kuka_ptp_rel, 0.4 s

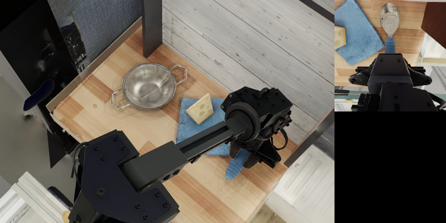R joints -12 26 3 -3 72 -16, 334 -76 51, -20 -1 -98, 7 -100 -1, 21. Camera 96 -122 764, 28 25 -93, 66 -75 0

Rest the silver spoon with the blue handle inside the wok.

PTP_REL {A1 4.53, A2 -9.38, A3 8.36, A4 0.94, A5 -3.61, A6 17.10}
GRIP(0.0)
